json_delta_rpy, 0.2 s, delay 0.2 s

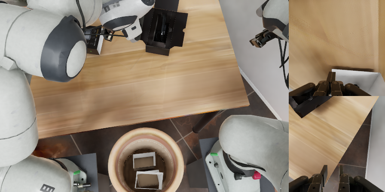R 352 -415 216, 24 17 -96, 56 -83 0, 26. L 560 103 36, 21 47 -86, -96 27 -9, 3. Camera -59 15 1013, 31 -4 -95, -13 -99 0

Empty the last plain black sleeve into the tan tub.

{"right": {"grip": 0.30}, "left": {"position": {"x": -18.7, "y": -29.6, "z": 34.6}, "rotation": {"roll": -3.1, "pitch": 1.3, "yaw": -6.2}, "grip": 0.00}}
